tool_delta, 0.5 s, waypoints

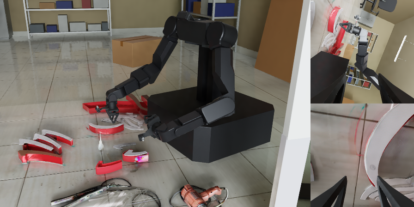R -276 789 1846, 0 100 3, -36 -3 93, 50. L -40 632 1464, -51 -1 86, -30 -93 -19, 54. Base. Camera 892, 0 34 94, 100 0 0

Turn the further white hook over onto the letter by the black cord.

R490343507505502502501 L500500500500500500501 B500500500
